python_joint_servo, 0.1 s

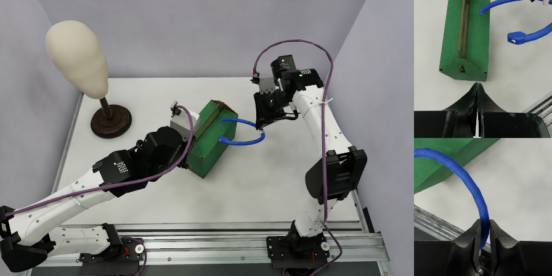R joints 11 104 108 -76 -18 -5, 352 -185 223, 24 36 -90, 36 -89 -26, 12. L joints -60 67 72 -35 -24 -13, 227 42 297, 75 -47 -46, -53 -85 -1, 0. Camera -154 3 952, 53 -1 -85, -1 -100 1
right.servo_j([0.185, 1.811, 1.889, -1.324, -0.311, -0.090])
right.gripper.move(0.012)
left.servo_j([-1.042, 1.168, 1.261, -0.619, -0.413, -0.231])
left.gripper.move(0.000)

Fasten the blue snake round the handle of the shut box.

right.servo_j([0.236, 1.757, 1.826, -1.303, -0.309, -0.016])
right.gripper.move(0.000)
